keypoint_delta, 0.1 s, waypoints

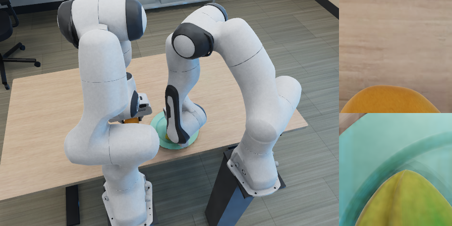R 36 1043 703, 0 100 0, -39 0 92, 73. L -174 966 734, 0 100 0, 96 0 26, 68. Camera 1072, 0 78 63, 100 -1 0

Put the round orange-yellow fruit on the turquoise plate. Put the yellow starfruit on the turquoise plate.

R501494501497500504502499497 L500500500496499499505499501
